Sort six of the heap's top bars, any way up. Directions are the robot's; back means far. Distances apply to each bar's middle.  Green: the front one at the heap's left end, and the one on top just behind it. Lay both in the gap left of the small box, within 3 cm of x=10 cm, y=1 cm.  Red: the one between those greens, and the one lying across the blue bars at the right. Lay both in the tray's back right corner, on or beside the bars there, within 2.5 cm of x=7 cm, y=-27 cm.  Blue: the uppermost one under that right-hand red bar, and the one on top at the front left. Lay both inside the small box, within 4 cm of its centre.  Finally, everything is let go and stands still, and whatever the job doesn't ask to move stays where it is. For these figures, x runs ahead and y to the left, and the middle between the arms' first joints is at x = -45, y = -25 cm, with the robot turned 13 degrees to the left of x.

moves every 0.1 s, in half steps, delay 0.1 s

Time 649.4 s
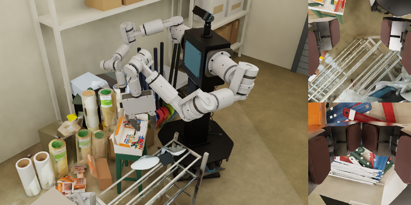C534 R456823654514599490492511599015e456702744 L487755560512595530599487504073e539695515

hold
hold
hold
hold
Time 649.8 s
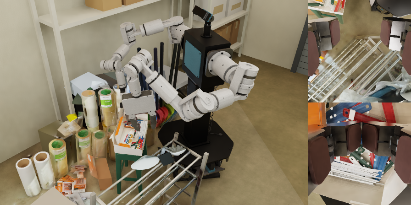C534 R456823654514599490492511599015e456702744 L487755560512595530599487504072e539695515

hold
hold
hold
R500502500
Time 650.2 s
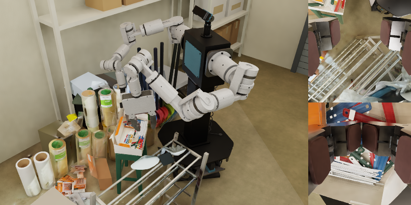C534 R456823654514599490492511599015e456702744 L487755560512595530599487504070e539695515

R500506500
R500506500
R503504501
R501504502
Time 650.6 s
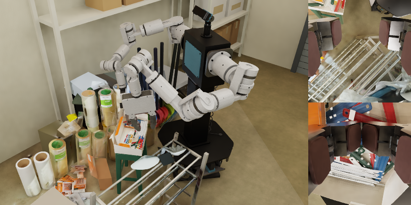C534 R456823653514598490492511599015e456702744 L487755560512595530599487504070e539695515

R500504500
hold
R500502500
R500500500
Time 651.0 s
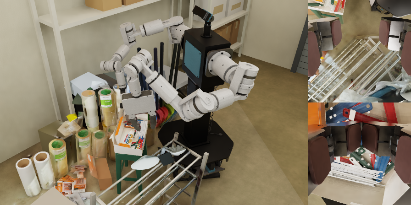C534 R456824653514598490492512599015e456702744 L487755560512595530599487504071e539695515

hold
R500498500
R501498502
R501496502
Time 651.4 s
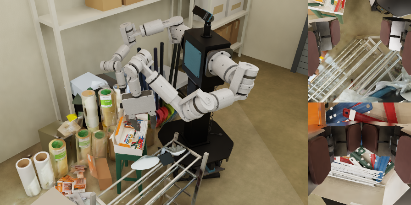C534 R456824653514598490492512599015e456702744 L487755560512595530599487504073e539695515

R500496500
hold
hold
hold
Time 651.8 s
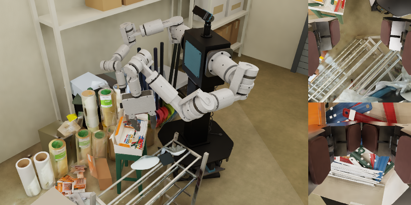C534 R456823653514598490492512599015e456702745 L487755560512595530599487504073e539695515

hold
hold
hold
hold
